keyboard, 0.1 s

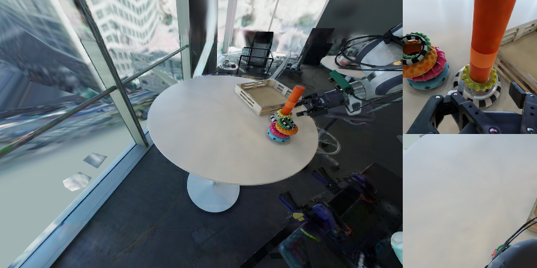R 470 391 544, -79 57 20, 24 -1 97, 74. Camera 466, 1 72 69, 100 -2 0

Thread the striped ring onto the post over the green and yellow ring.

> a1 r4 s10 i1 e1 j1
